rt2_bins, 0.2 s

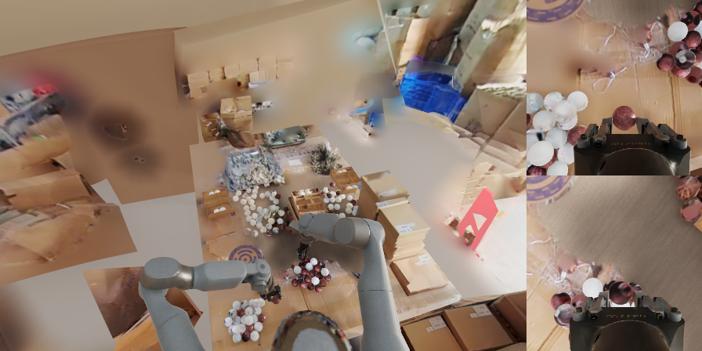R 555 -156 79, 0 0 -100, 73 -69 0, 36. L 351 8 92, -1 -24 -97, 3 -97 24, 36. Camera -51 68 1310, 70 -4 -71, -8 -100 -2

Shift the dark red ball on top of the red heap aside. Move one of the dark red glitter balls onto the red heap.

0 130 129 128 128 128 133 193 130 119 127 126 128 129 192
